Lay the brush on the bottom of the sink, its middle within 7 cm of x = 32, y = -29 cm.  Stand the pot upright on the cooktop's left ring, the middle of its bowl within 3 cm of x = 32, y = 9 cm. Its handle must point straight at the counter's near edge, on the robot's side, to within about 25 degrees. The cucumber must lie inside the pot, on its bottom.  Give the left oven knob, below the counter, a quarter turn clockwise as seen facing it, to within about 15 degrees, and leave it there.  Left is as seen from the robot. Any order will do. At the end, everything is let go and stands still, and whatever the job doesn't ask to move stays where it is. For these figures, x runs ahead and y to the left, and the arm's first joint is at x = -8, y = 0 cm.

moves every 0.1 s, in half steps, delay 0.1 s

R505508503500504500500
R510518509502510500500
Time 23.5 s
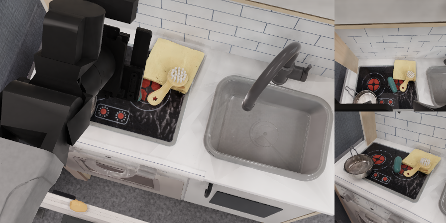C570 R480652324520568570596500472073

R519536515501518502500
R529558517499526504500
R544606521492538508494
R555644526487548511494
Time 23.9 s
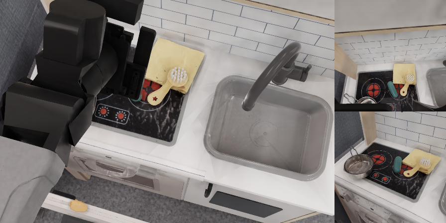C570 R481653326524565572594503466072

R563674530483556512486
R568682527483560512492
R562656523487556509484
R559632520492552506495
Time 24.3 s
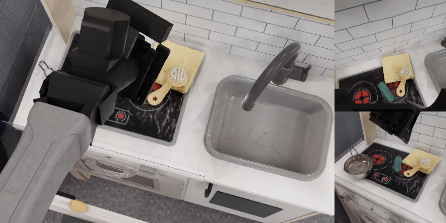C570 R488676331534574558583505445052

R546598513495540505489
R535580507495532503500
R524558495496520501500
R514544491494514501500
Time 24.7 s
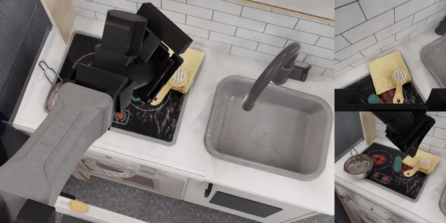C570 R494688335542575551572507431040

R510538486492508500500
R507540481489506502500
R507540479487506501500
R505542479487504501500
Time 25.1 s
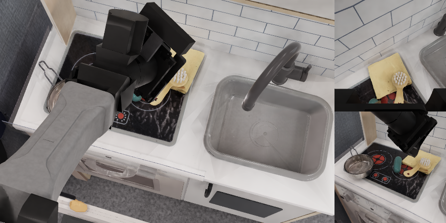C570 R495688336544574551570508429041

R503538480489504502500
R500528484492502500500
R500512492
hold
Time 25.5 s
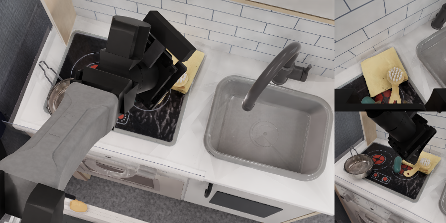C570 R496693333544577546568505427041

hold
hold
hold
R516510512498502501500
R531520524496506501500
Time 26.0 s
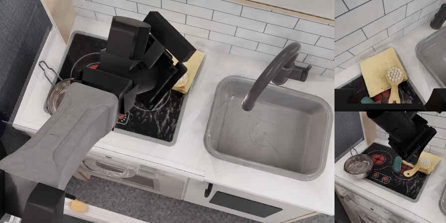C570 R496693333545577546568504427041

R536532529493506502500
R535530535495506503500
R524518530498502501500
R514512526498500501500
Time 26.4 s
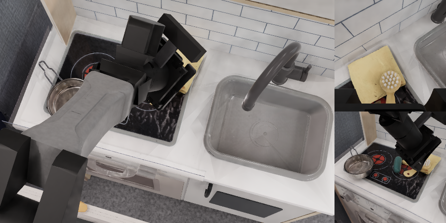C570 R500701335544581539566501425041

R508506518
R506502516500500500500
R505500514
R505500514500500500500
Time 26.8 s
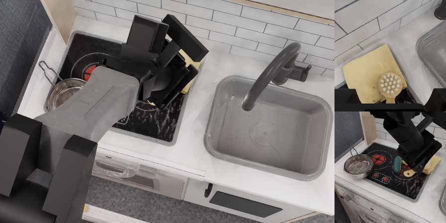C570 R500705335543582537566499424041

R505498514
R505496514
R504492515
R504492515
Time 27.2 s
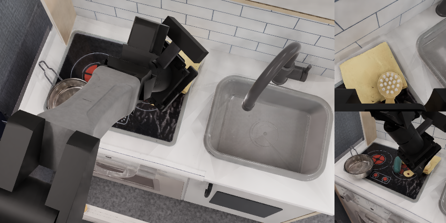C570 R500706335543583536565499424041

R505492514
R505492514
R505490514
R505490514
R503492511
R501494506
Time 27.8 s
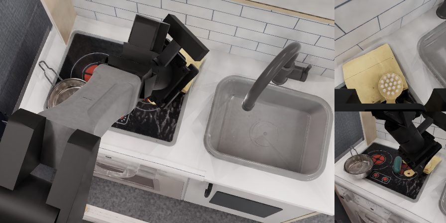C570 R501706337544582537565499424041

hold
hold
hold
R500500500498498501460
R500500500498500501460
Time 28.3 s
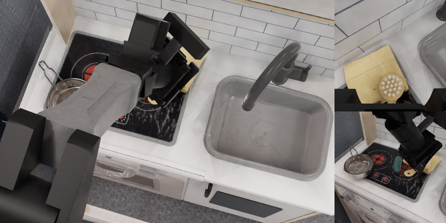C570 R501705337544582537565499424027

R499500498498500501472
R496504493498500501485
R496506491498500501485
R496506491498500501485
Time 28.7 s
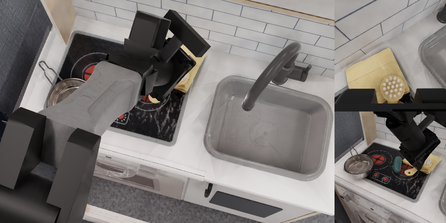C570 R501705338544582538565500424016

R496504491
R496504491
R496506491
R496504491
R496504491
R496504493
R497502495
R497502495
R497502495
R497502495
R499502496
R499502496
R499502496
R499502496
R499502498
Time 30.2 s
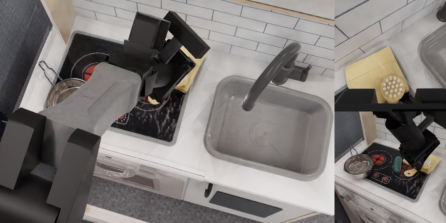C570 R501705337544582537565500424016

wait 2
R494484490496498501490
R488466483493496502490
R492436463490494506490
R499406452492490506490
R529398423496488509490
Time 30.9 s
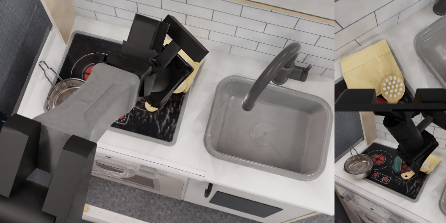C570 R500704332542585531565496425016

R556400398497486512490
R564420390495482513490
R552444389490478514490
R541460397488470516490
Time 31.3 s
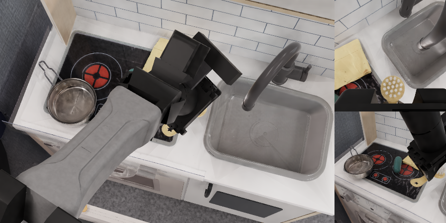C570 R510690314537589527564497423016

R544462404490468514490
R583462419500468508490
R627458434508470500490
R659474499520468486490
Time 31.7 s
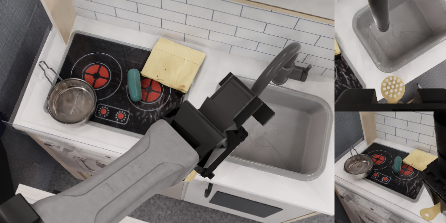C570 R521688291525595521569498427016

R670504556526464479490
R653532601528462476490
R648534627534466469490
R649536631538474464490
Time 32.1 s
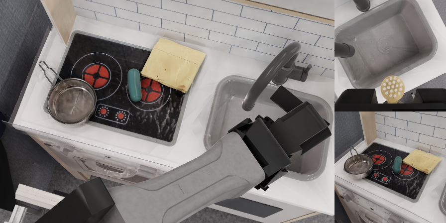C570 R540696295522593529576502435016

R651538631539478460490
R626558615531482464490
R600578598526486469490
R573568580520488476490
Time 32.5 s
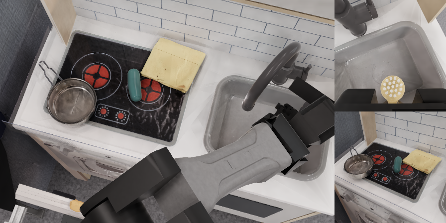C570 R552708306527588538580502439016

R558562567515490479490
R544542550512492482490
R544516546515492481490
R543500543515494481490
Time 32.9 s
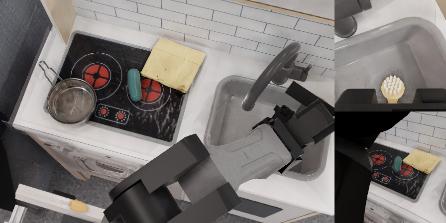C570 R555720309527587540581502441016

R536504540512494482490
R529510534512494486490
R523514532509494488490
R522512530509494490490
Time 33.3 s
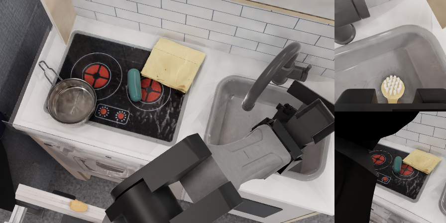C570 R557720311530585542581501441015

R522512530509494490490
R520512529508494492490
R518512527506494491490
R516512527506494493519
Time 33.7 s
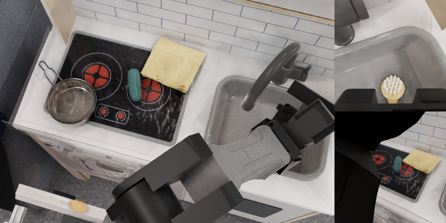C570 R558721311531585543581500441015

R516512527506494493519
R516512527506494493518
R518508527506494491500
R518500527508494492500
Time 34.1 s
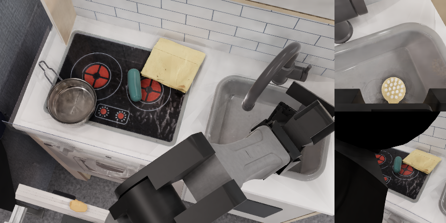C570 R557723311530585543581500441035

R521490526509494490500
R518490521506496491500
R513490513505496495500
R509490506
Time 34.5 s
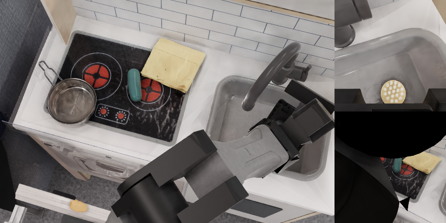C570 R559723314532583546582499443034

R506492501
R503496497
R501498494
R501500494
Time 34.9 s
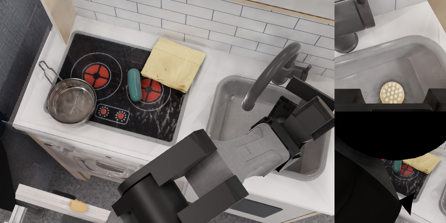C570 R560722315532582547583499444034

R499500496
R499500496
R497502495
R497502497
R497502497
R497500497
R497502497
R490476491497500503500
R485452484495500505500
R481418475495498503500
R484380471496494499500
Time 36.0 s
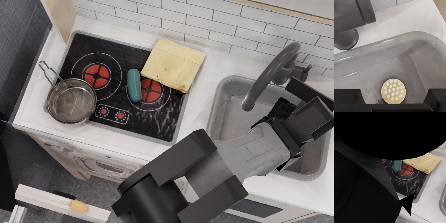C570 R558723314529584545583501444034

R474352446495486495500
R462344421493478494500
R444380402488472499500
R425430393482470506500
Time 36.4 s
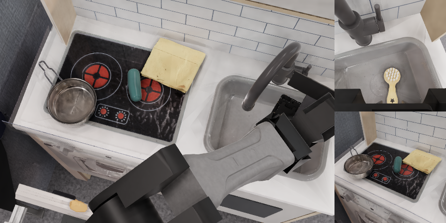C570 R556703308529584545586497450034

R404476403478470513500
R393496416480470516500
R363490461487470511500
R344474497495468503500
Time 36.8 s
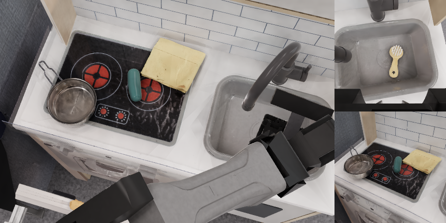C570 R545698294519589541592497462034

R335468544505472497508
R336470582512474495508
R350478601516484494509
R367486608520494493500
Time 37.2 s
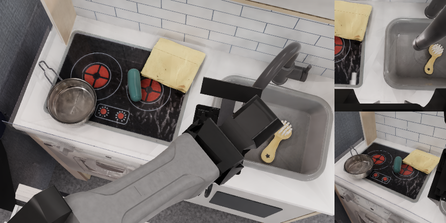C570 R518695301509589544598499481043

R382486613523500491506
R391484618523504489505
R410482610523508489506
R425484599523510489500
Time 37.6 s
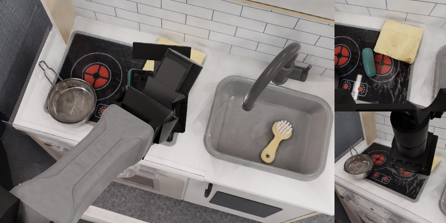C570 R494694319503586551600501493049

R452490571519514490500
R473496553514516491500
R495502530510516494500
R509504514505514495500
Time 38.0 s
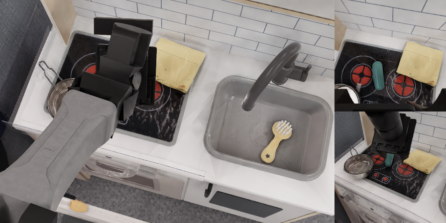C570 R483693331504582558600499494051

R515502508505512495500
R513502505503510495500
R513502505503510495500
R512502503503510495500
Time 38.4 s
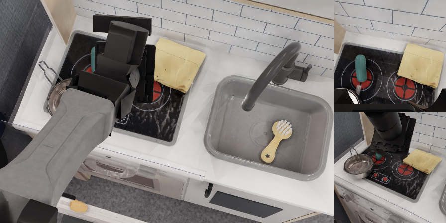C570 R483693332505581558600499492051

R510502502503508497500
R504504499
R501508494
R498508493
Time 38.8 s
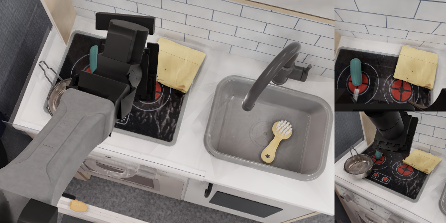C570 R484692333509580560599497489051

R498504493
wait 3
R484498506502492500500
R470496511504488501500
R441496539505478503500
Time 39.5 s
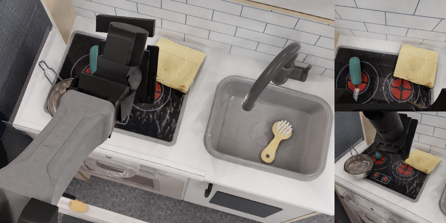C570 R483693332509580559599497489051

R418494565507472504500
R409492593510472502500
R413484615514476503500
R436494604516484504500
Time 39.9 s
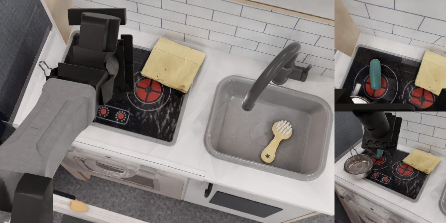C570 R471696339501581559600498502051

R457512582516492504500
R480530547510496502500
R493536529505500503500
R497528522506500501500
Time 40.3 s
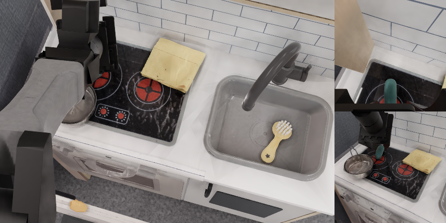C570 R465700349497578562600498507051

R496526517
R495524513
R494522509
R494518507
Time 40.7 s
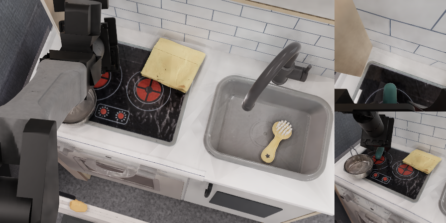C570 R465703351497577563600499507051

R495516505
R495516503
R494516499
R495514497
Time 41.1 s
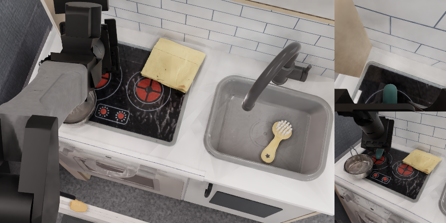C570 R465705351497577564600498507051

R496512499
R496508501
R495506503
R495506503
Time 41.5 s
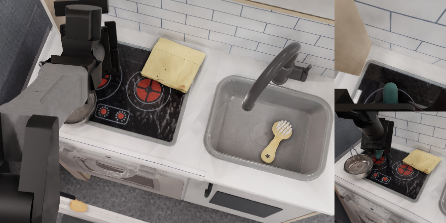C570 R465705351497577564600499507051

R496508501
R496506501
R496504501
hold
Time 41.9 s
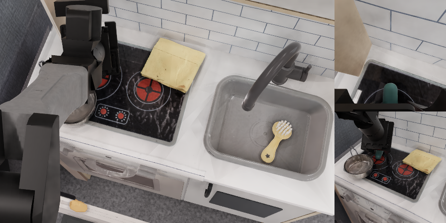C570 R464706351497577564600499507051

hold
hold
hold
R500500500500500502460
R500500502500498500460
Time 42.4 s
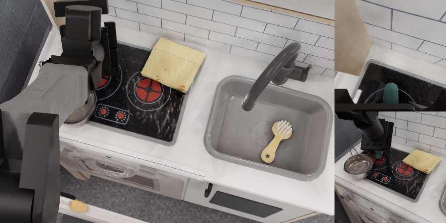C570 R464706351496577564600499507045

R500500502500498500461
R500498502500500500478
R500498502500500500480
R500498502500500500480
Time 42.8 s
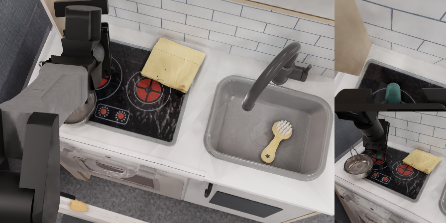C570 R464707351496577564600499507020

R498478489498500501480
R497456477494502501490
R497412468498514501490
R495370460500524502490
R493376461506548499490
R492406463507570498490
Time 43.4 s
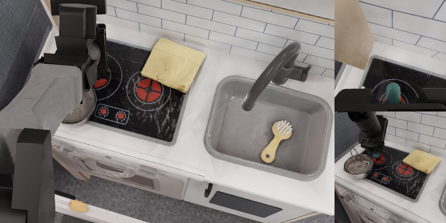C570 R462696347500578563600501500020

R494456455500588498490
R500490442494598501490
R509498436494604501490
R515494438496606499490
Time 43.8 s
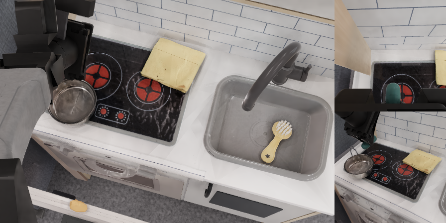C570 R457692342523578558593501463020

R516488442499606498490
R514484450501606496490
R511488453499606494490
R509494445498604493490
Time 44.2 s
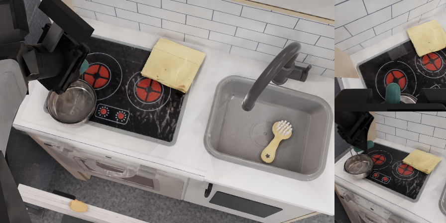C570 R455692338543579544570502428020

R510496441496602493490
R509492436496598493490
R510490443496586493490
R509488447496576491490
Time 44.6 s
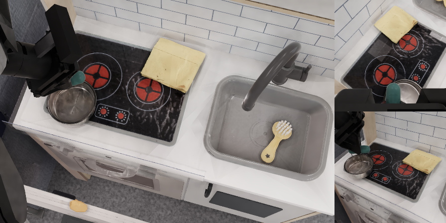C570 R452693334558580516525501403020

R511486453496558491490
R509484463498544491490
R509482471498528493490
R509482480497516495490
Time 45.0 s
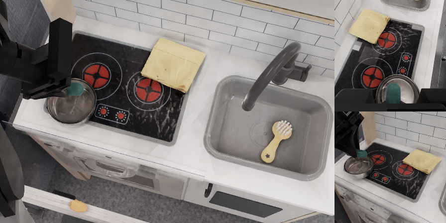C570 R453694331562578502502501400020

R507484487499508496490
R505486489
R504488493
R504488493
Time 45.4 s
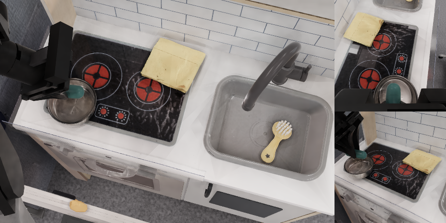C570 R453693329563578499497501400020

R503488495
R503490497
R502492499
R502494500
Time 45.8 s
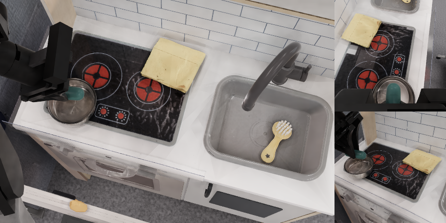C570 R453692328563577498497500400020

R501494502
R501494504
R501494504
R501496502
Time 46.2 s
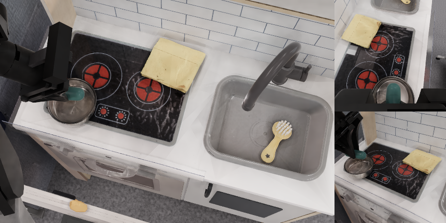C570 R453692328564577498497500400020

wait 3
R500518502
R499538504
R500554502
R500568500
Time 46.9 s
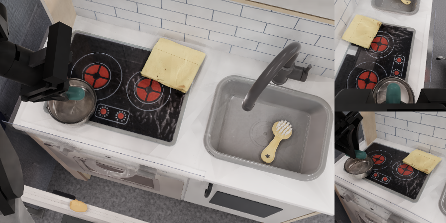C570 R453693328564577498497500400020

R500564502
R499560504
R499554504
R500550500
